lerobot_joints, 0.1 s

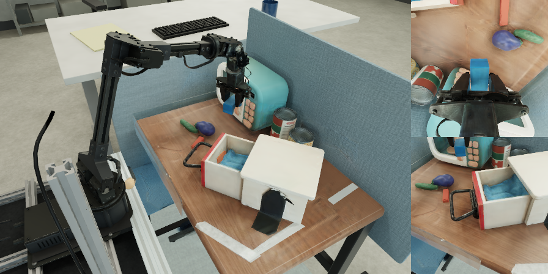R joints 18 23 -9 7 65 -18, 383 134 121, 9 11 -99, -54 84 4, 28. Camera 24 -455 543, 33 70 -63, 90 -43 0
{"j1.pos": 17.7, "j2.pos": 22.9, "j3.pos": -8.6, "j4.pos": 6.8, "j5.pos": 65.3, "j6.pos": -17.8, "grip.pos": 63}

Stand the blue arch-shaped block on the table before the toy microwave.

{"j1.pos": 17.6, "j2.pos": 26.3, "j3.pos": -4.6, "j4.pos": 7.2, "j5.pos": 58.9, "j6.pos": -19.4, "grip.pos": 40}
